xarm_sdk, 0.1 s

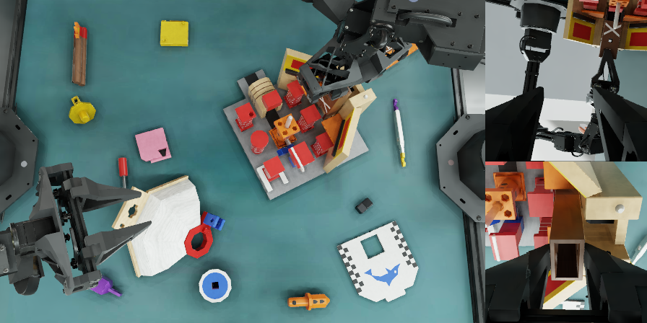R 94 -151 170, 1 0 -100, 45 -89 1, 23. L -108 141 230, 26 -85 -46, 92 37 -14, 37. Camera -158 14 784, 21 -3 -98, 0 -100 3
right.set_servo_cartesian([93.9, -150.6, 170.0, 179.6, -0.7, 26.7])
right.set_gripper_position(275)
left.set_servo_cartesian([-108.2, 141.0, 229.6, -162.7, 61.1, 127.0])
left.set_gripper_position(438)

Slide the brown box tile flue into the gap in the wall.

right.set_servo_cartesian([97.8, -152.5, 158.6, 178.7, -0.4, 26.0])
right.set_gripper_position(0)
left.set_servo_cartesian([-108.1, 141.0, 229.5, -162.7, 61.1, 127.0])
left.set_gripper_position(442)
